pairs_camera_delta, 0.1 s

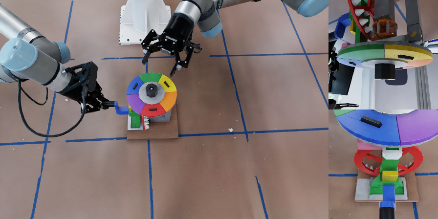R -209 -20 735, 46 36 81, 4 90 -43, 23. L -22 -114 607, -46 87 -16, 89 43 -16, 87. Camera 804, 4 -43 -90

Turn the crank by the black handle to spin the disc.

R: position x=-1 y=+4 z=-4 rotation rx=-0.1 ry=+0.0 rz=+0.0 grip=-23 | L: position x=+0 y=+0 z=+0 grip=-1
